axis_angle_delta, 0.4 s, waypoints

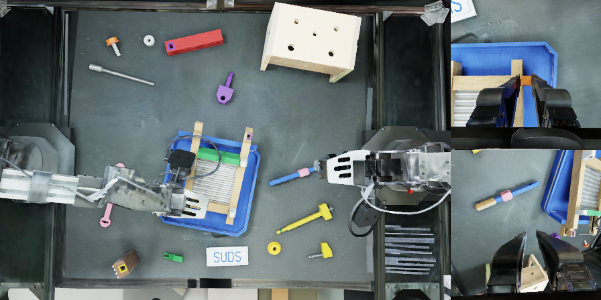R 3 -225 158, 0 38 -92, -8 92 38, 14. L -103 99 73, -16 -2 -99, 21 98 -5, 13. Camera -4 -1 859, 5 -2 -100, 1 -100 2

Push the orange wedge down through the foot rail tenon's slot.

right rotation: -0.16 -0.18 -0.97 0.1; gripper: 1.3
left position: 0.0 0.0 -0.1; gripper: 2.8
